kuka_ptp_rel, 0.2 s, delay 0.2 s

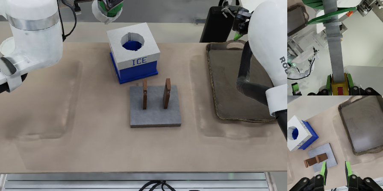R joints -23 -46 27 -124 23 107 21, 416 -272 414, 41 7 -91, -32 -92 -21, 39. L joints -38 -8 9 -113 -90 149 -44, 577 16 460, 45 -87 -20, 78 28 57, 31. Camera -13 -7 858, 51 -2 -86, -1 -100 2

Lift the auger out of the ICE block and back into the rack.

R: PTP_REL {A1 -0.75, A2 -1.70, A3 0.42, A4 -3.95, A5 -0.79, A6 -4.03, A7 5.24}
R: GRIP(31.3)
L: PTP_REL {A1 0.71, A2 -1.29, A3 -1.52, A4 -0.85, A5 12.84, A6 -0.19, A7 0.64}
L: GRIP(0.0)
